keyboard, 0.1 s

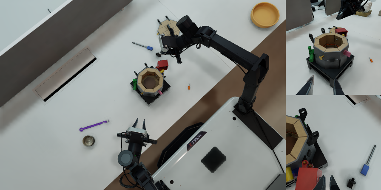R 76 1007 431, -72 68 -14, -20 -1 98, 9. L -30 975 96, 19 21 96, 98 1 -19, 27. Camera 1200, -2 98 22, 100 2 0

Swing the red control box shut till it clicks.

R> d4 f7 s1 x9
